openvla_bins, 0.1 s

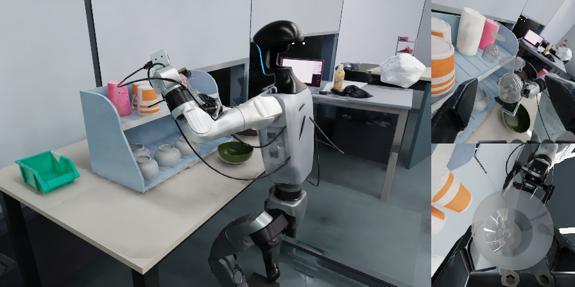R -77 -159 1110, -65 -28 -70, 76 -17 -63, 55. L -123 -202 1014, 10 -23 97, 91 -38 -19, 77. Camera 528, 0 -93 -37

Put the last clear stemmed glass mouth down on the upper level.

127 129 126 132 127 127 112 128 128 128 128 128 128 232
